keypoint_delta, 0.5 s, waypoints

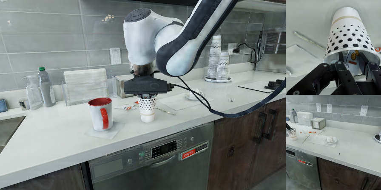R 8 209 597, 5 84 54, -100 1 9, 30. Camera 310, -1 31 95, 100 4 0

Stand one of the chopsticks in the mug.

R502498500513501499483500500
